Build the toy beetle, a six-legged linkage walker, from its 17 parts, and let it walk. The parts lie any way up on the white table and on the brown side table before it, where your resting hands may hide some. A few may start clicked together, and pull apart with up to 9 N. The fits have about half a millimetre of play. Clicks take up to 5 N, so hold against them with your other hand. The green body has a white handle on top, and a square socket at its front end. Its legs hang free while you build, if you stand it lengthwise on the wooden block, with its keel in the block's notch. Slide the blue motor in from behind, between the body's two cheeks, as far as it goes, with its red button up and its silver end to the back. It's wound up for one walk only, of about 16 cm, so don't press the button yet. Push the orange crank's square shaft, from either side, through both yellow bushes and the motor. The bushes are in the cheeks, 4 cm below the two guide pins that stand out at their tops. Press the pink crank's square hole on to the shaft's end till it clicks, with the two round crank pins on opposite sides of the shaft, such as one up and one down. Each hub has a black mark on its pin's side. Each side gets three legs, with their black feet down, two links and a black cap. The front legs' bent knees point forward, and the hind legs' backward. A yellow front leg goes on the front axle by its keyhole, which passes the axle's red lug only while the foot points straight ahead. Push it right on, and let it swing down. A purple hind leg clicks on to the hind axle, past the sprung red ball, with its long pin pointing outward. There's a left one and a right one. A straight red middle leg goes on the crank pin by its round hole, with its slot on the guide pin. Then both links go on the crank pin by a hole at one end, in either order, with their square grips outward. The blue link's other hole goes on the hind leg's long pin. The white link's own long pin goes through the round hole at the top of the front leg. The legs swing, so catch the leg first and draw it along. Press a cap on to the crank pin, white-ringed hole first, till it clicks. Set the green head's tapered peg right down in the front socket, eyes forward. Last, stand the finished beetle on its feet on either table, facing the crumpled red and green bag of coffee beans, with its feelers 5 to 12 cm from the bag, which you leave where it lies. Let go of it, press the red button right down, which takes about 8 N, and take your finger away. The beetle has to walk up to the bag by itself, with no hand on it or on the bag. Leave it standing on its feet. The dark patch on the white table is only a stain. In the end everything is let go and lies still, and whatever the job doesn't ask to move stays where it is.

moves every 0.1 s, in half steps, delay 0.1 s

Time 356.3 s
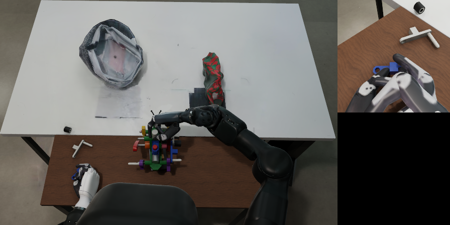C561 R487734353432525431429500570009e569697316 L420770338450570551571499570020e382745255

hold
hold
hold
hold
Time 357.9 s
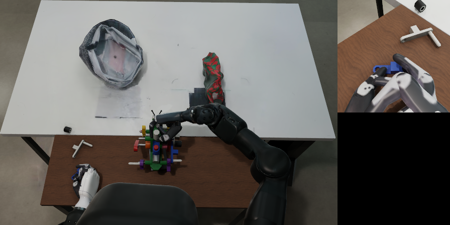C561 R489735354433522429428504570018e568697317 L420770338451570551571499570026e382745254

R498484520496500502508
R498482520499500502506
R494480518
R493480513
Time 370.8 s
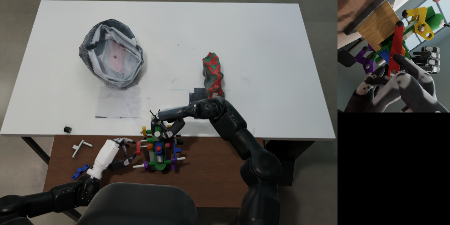C561 R491732355440523424421498562020e564704317 L470749352600494503494440580032e386729291

L514508498
L514504498
L508504499499502502464
L504502498499502502464
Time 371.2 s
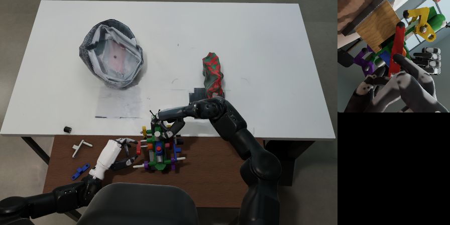C561 R491732355440523424421498562020e564704317 L472749351600494504494440580025e387731291

L501504498499502502485
L502504497499502502485
L504504498499502502485
hold
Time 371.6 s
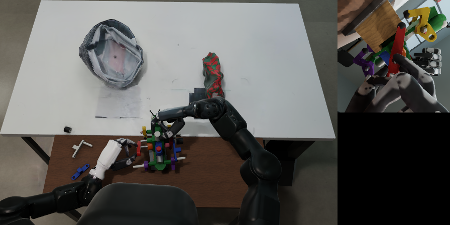C561 R491732355440523424421498562020e564704317 L472749351600494503494440580018e387731291

hold
hold
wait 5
L498500499491498499490
L497500500482498497490
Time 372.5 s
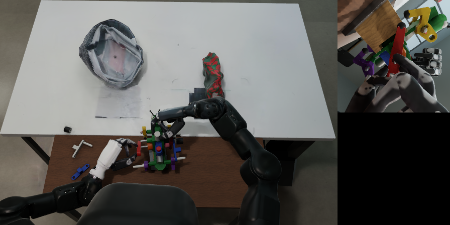C561 R491732355440523424421498562020e564704317 L472749352600494503494441581018e387731291

L497498500480498498490
L498498499478500499490
L497496500478500499490
L497496500478498499490
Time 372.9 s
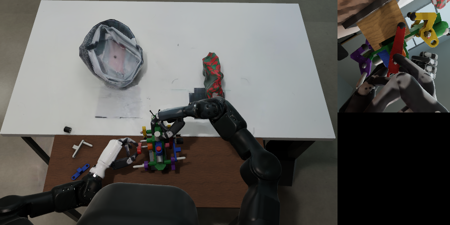C561 R491732355440523424421498562020e564704317 L473749352600492505492454589018e386729291

L497496500480498498490
L499496502480498498490
L497496500477498498490
L497496500477500498490
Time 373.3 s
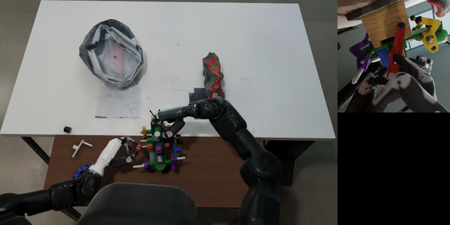C561 R491732355440523424421498562020e563704317 L472749352599492508490469595018e384727292

L497496500480500498490
L499496502480498498490
R502504501 L499496502478498499490e496468522
R502504501 L499496502478500499490e497462525
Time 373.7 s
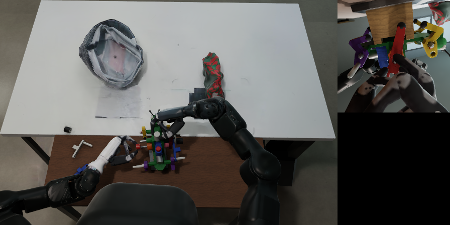C561 R490732355440523424421497561020e563704317 L472749353599491510488486598018e383723294

R502504501 L499498502480500500490
R502504501 L499496502478498499490
R502504501 L499496502478498499490
R502504501 L499498502480500498490e500456527
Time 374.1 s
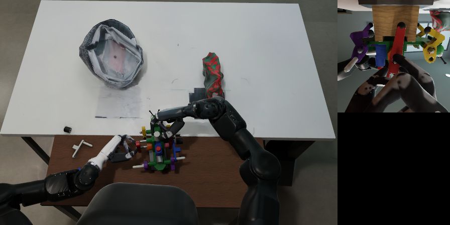C561 R490732355440523424421497561020e563704317 L472749353599491513487502599018e383718297

R502504501 L500498503480500498490e501450530
R503504502 L499498502479500502490
R503504502 L502496501489500502490
R503504500
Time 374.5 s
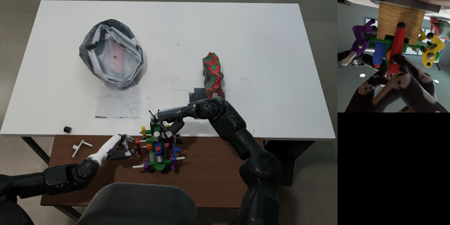C561 R490732355440523424421497561020e563704317 L472749354599492515486517598018e383711301

R504504501
R503504502
R503504502
R502504501
R502504501
R504504501
R504504501 L503502500
R503504502 L509502501
R503504502 L510502503
R503504500 L512500504e514480522
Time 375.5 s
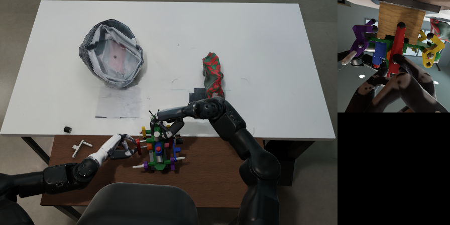C561 R490732355440523424421497561020e563704317 L472749354599493515486517598018e383710302

R503504502 L510500503e512480521
R503504502 L508500503
R503504500 L508498503
R503504500 L506500502
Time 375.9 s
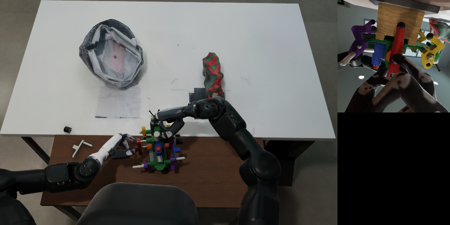C561 R490732355440523424421497561020e563704317 L472749354599494516486517598018e384708304

R503504500 L507500500
R503504500 L507502500
R502504501 L506500502
R503504502 L506500502
R503504500 L504500501501502498490
L504498501501504498490
R503504500 L503498500501506498490
R503504500 L502498501501508498490
R504504501 L502498501500508497490e503478510
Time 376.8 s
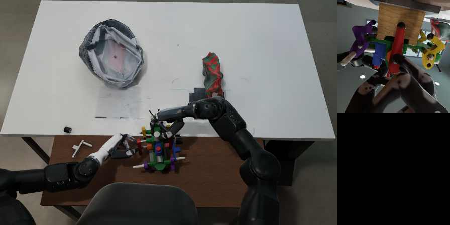C561 R490732355440523424421497561020e563704317 L472749354599493513488517598018e384707304

R503504502 L503498502501506498490e503478512
R502504501 L506496502501502498490
R503504500 L506496502502498494490
R503504500 L508496503501496496490
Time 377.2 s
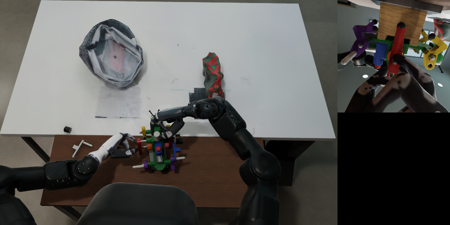C561 R490732355440523424421497561020e563704317 L473749354599492511491517598018e384705305

R503504500 L506498502501494498490
R503504500 L509496501500496503490
R503504500 L509496501501500506490e511482515
R503504500 L509496501500504503490e510480514
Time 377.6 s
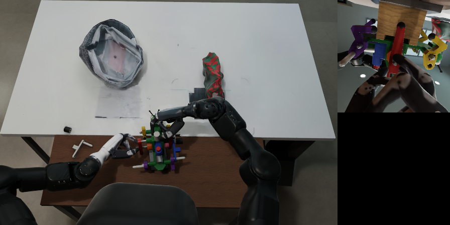C561 R490732355440523424421497561020e563704317 L473749354599493514488517598018e385705306

R504504501 L509496501502508501490
R503504502 L508496503502504497490
R503504500 L507498500
R503504500 L507496500
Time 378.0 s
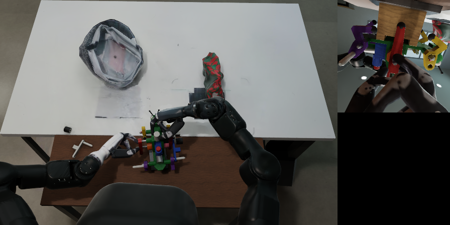C561 R490732355440523424421497561020e563704317 L473749354599494512489517598018e386703307

R503504500 L509496501
R503504500 L506496502
R503504500 L507498500
R503504500 L507498500
R502504501 L506498499
R503504502 L506498499
R503504500 L507498500
R503504500 L507498500501504496490
R503504500 L509498501501506496490
R503504500 L510498500501502496490
